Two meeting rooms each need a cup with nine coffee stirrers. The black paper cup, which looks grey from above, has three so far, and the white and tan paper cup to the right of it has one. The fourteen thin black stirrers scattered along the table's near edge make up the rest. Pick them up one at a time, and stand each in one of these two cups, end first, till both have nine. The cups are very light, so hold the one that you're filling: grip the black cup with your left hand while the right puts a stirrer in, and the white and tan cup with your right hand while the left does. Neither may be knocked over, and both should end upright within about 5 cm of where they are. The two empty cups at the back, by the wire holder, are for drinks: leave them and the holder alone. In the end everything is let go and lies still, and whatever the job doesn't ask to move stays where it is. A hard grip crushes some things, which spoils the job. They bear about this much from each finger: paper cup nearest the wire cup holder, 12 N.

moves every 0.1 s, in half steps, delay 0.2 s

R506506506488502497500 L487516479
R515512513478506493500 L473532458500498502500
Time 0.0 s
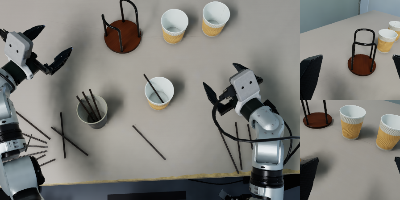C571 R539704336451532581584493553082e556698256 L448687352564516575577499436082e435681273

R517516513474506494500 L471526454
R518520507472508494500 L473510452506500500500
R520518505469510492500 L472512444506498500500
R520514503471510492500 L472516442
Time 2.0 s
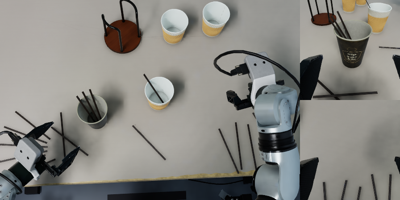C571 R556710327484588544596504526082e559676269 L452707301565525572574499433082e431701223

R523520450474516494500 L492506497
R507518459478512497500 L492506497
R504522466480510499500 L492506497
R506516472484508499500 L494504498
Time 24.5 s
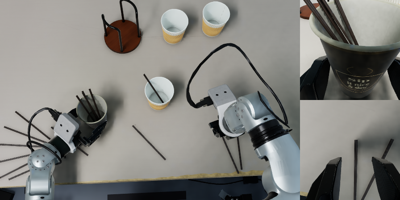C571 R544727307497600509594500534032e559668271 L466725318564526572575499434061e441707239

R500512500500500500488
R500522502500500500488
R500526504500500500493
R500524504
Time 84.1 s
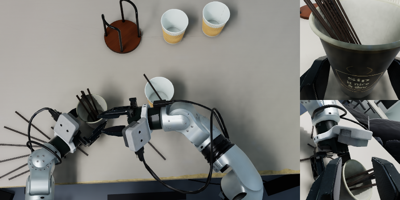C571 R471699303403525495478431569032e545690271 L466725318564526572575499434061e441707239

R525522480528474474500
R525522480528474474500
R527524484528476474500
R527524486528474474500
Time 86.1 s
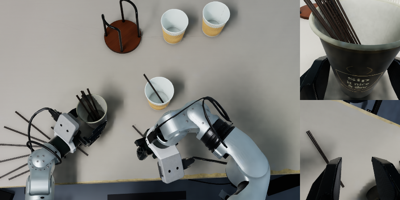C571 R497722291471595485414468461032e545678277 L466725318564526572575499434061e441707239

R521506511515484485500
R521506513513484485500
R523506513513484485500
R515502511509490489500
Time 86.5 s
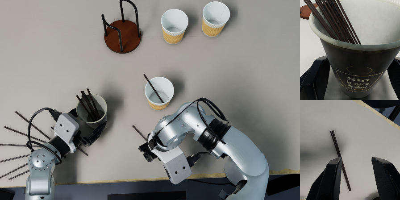C571 R501725291484598492418482446032e544678278 L466725318564526572575499434061e441707239

R515500511509492491500
R515500511509490489500
R517502511511488489500e498484504
R517502513511488487500e498482504
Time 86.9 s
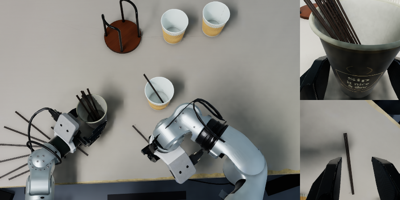C571 R504726292492600496422491438032e543677278 L466725318564526572575499434061e441707239

R515502511509492489500
R508500507506498494500
R502498506
R501496508
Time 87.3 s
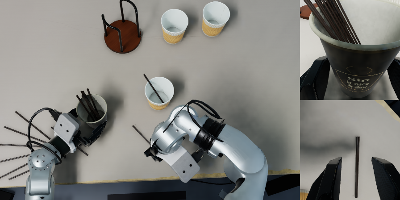C571 R507727293499600501426500432032e543675279 L466725318564526572575499434061e441707239

R501494508
R501494508
R500496506
R500496504
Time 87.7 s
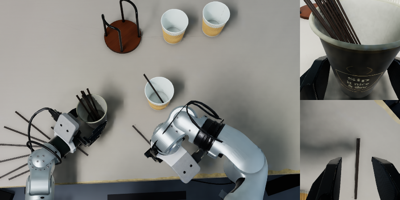C571 R507727293500600501427501432032e543675279 L466725318564526572575499434061e441707239

R498498504
R500498502
hold
hold
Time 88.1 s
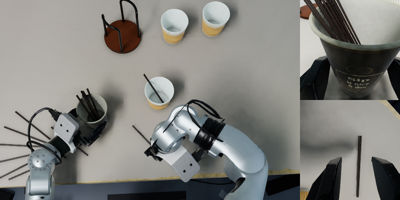C571 R507727294499600502426501433032e543675279 L466725318564526572575499434061e441707239

hold
R494512498500498502489
R492522497500498500489
R492528497500498500493
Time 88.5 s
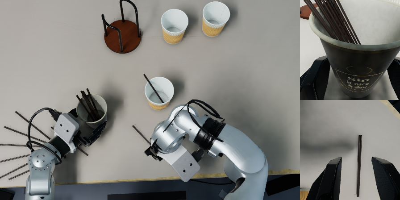C571 R507727294499600502426501433030e543675279 L466725318564526572575499434061e441707239

R496520498
R498518498
R500518498
R500522498e498502500
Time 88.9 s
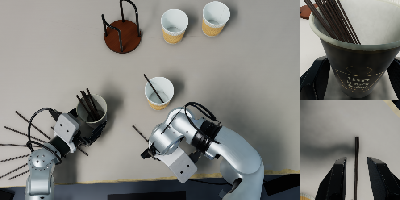C571 R505730294499600502426501432022e542678278 L466725318564526572575499434061e441707239

R502522498e498500500
R504522498
R502516500
R502512498
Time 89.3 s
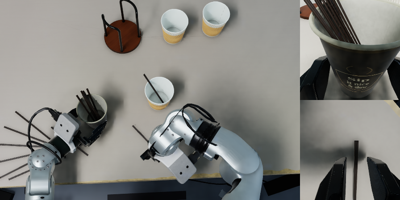C571 R505733293498600502427500432022e541678278 L466725318564526572575499434061e441707239

R502508496
R502506496
R502506496
R502506496
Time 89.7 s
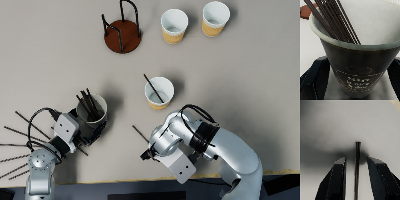C571 R505734294499600502427501432022e541679278 L466725318564526572575499434061e441707239

R502506496
R502504498
R502504498
R502504498
R502502498498500500479
R502502498498500500479
R500502496498500500490
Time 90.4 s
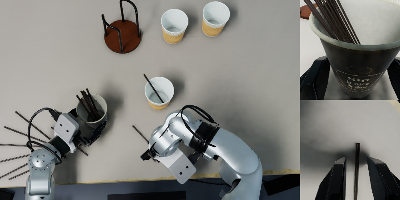C571 R505734294499600502427501432016e541679278 L466725318564526572575499434061e441707239

R500504496
R500504496
R500502496
R500502496
R500504496
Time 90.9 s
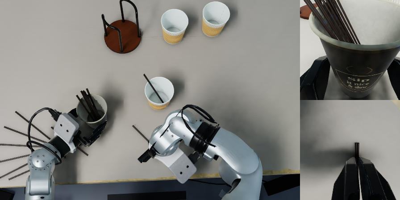C571 R505734294499600503427501432003e541679278 L466725318564526572575499434061e441707239

R500468496
R500434496
R498438496
R496470494
R498492496
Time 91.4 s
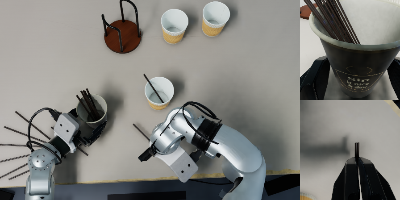C571 R506728294499600502427501432003e542675279 L466725318564526572575499434061e441707239

R498494502
R498494502
R498494504
R498494504
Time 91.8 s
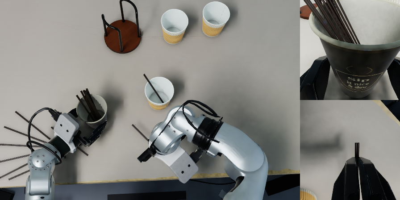C571 R506727293499600501427500432003e542673279 L466725318564526572575499434061e441707239

R500496504
R500496502
hold
hold
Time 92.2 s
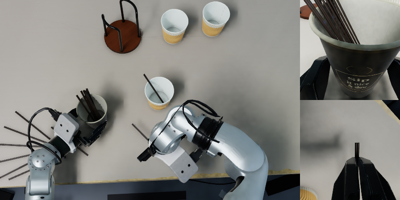C571 R505726293499600501427500432003e542673279 L466725318564526572575499434061e441707239

hold
hold
R484484501497512510498
R470466500493522520498
R462456500488532529498
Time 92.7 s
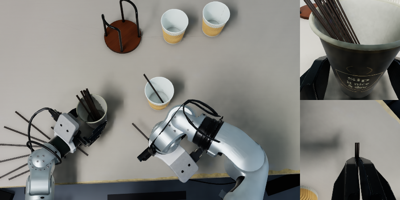C571 R505726293498600501426499432003e543672279 L466725318564526572575499434061e441707239

R460454497486534531498
R460456499484536531498
R460454499484534529498
R462454500482534529498
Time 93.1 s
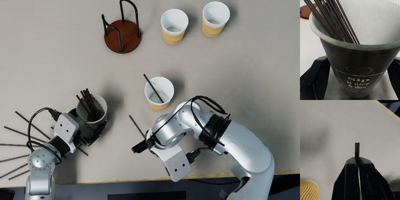C571 R500719293483599497417484447003e545670279 L466725318564526572575499434061e441707239

R462452500480534529498
R464452502480536529498
R464452502478536529498
R464450504478534527498
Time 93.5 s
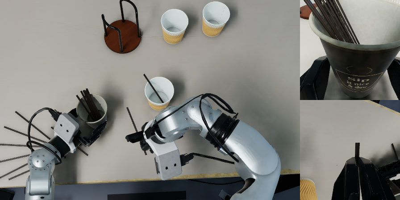C571 R494711294466594493412466467003e547668278 L466725318564526572575499434061e441707239

R464450504476534528498
R464448506474532528498
R462448506474532530498
R460448507472530530498
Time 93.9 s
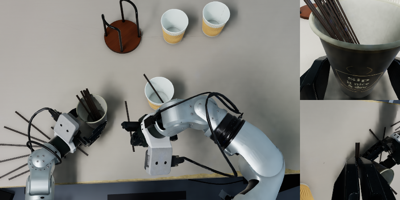C571 R488704294451586489414450491003e549668278 L466725318564526572575499434061e441707239

R460448507472530528498
R460450507468528528498
R458450505468526528498
R458452507466524528498
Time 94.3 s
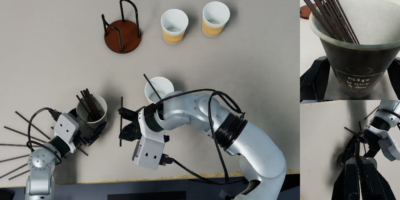C571 R482695296436576487423438515003e549667277 L466725318564526572575499434061e441707239

R462454508466524528498
R464456508464522528498
R467458510462522526498
R467460512462522526498
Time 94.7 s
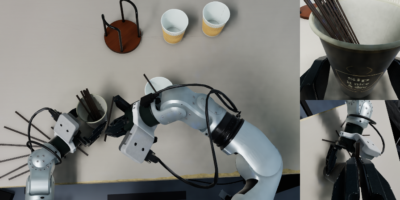C571 R475688296423562483437432538003e547668278 L466725318564526572575499434061e441707239

R469462514462522526498
R473466516459520525498
R473468516459518525498
R475476520459520523498
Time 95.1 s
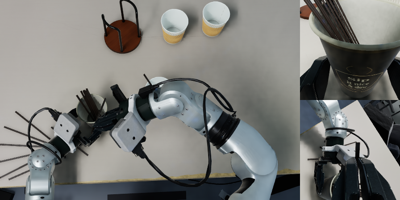C571 R470682298413546482453435559003e546669279 L466725318564526572575499434061e441707239

R475482522459520523498
R475498522457520519498
R473512522457518517498
R482536531459522511498
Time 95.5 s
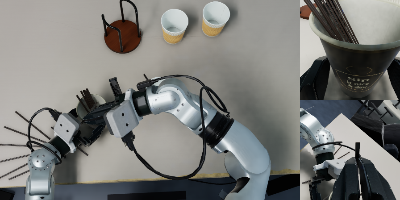C571 R465678301406531482468447578003e543673279 L466725318564526572575499434061e441707239

R489554543460528509498
R497568548466530502498e485546491
R501568544472528500498
R505556540480524497498
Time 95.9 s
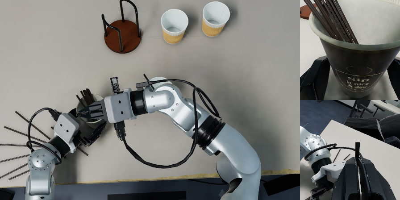C571 R462685306403521489483466593003e541678279 L466725318564526572575499434061e441707239

R506546532486520497498
R503542520488514497498
R501538512490510497498
R501532508492508497498
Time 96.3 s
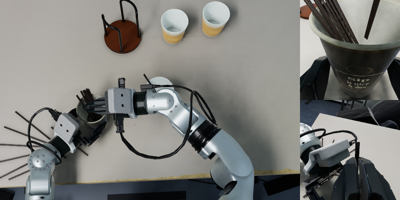C571 R463695312402521500496479598003e539684277 L466725318564526572575499434061e441707239

R500528506494506498498
R500524504494506498498
R498522502496504498498
R498518502496504498498
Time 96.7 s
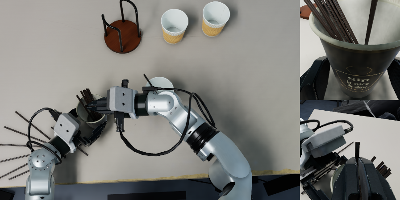C571 R464700314403523504501484599003e538685277 L466725318564526572575499434061e441707239

R498520502496504498498
R500518500
R498512498
R498506496
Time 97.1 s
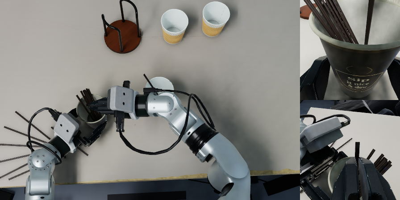C571 R464703315403523506503487599003e538686276 L466725318564526572575499434061e441707239

R496504494
R496502494
R496502494
R496502494
hold
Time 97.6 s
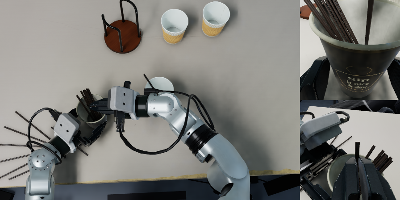C571 R464704316403524507504487599003e537687276 L466725318564526572575499434061e441707239

hold
hold
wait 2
R500500500498500500540
R500500500498500500540
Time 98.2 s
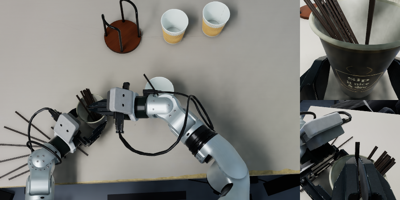C571 R464704315403524506503487599003e537687276 L466725318564526572575499434061e441707239

R500500500500500500540
R502500502500500500540
R502500502500500500537
R502500502500500500523
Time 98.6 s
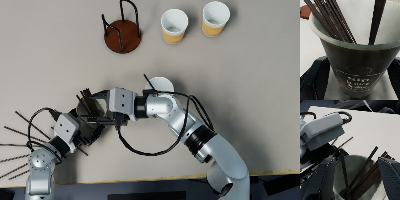C571 R464704315403524506503487599052e537687276 L466725318564526572575499434061e441707239

R500498500500500500508
hold
hold
hold
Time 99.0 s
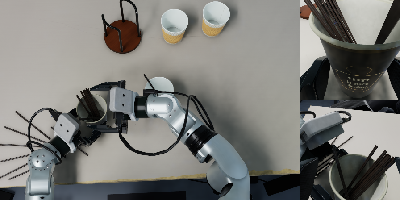C571 R464704315403524506503487599081e537687276 L466725318564526572575499434061e441707239

R531474514502506504500
R562446526505512510500
R580444529503518512500
R575458517501516512500
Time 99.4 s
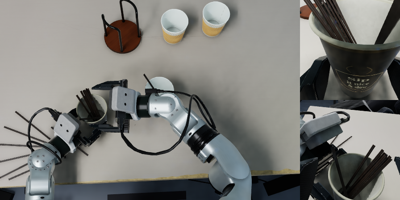C571 R467702317403523509506486599081e540686276 L466725318564526572575499434061e441707239

R569472514501516510500
R571478512501518508500
R575484509501518508500
R575488507500518506500
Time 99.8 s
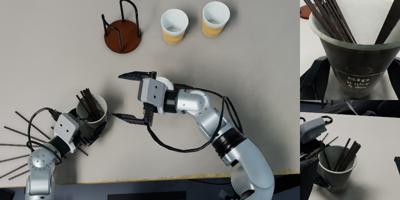C571 R481696320404518519517486598081e550685272 L466725318564526572575499434061e441707239

R576490505500520506500
R578494501500522506500
R576496501500522506500
R574500497498522504500
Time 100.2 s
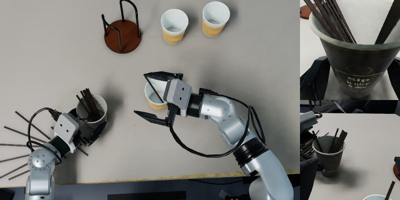C571 R495696321406517530528488595081e558684266 L466725318564526572575499434061e441707239

R578506497498524502500
R576510495496524500500
R566524494494526500500
R556538492492526499500e517510457
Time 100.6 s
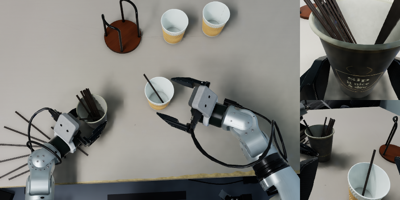C571 R508698320411517542541491591081e565683258 L466725318564526572575499434061e441707239

R548544491492524499500e512514461
R532526498498516496500
R518526499498512496500
R510530499496512496500
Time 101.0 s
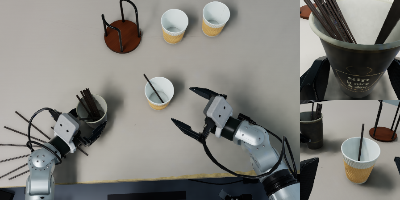C571 R517705318417520552553497585081e568684251 L466725318564526572575499434061e441707239

R506538498494512498500
R504534496494508498500
R504530496496508498500
R508526497496508496500
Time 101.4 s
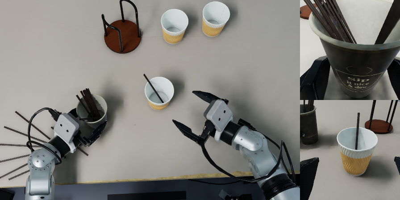C571 R518709318420522557558499582081e568686249 L466725318564526572575499434061e441707239

R506526496496506496500
R504524496496506496500
R504526496496506498500
R504522496496504498500
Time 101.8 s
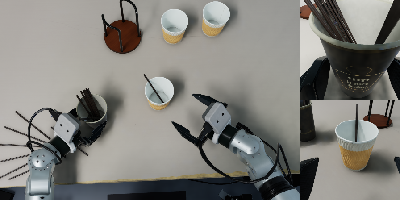C571 R518713317423523559561500579081e568687249 L466725318564526572575499434061e441707239

R504516496
R506512498
R506510498
R506508498
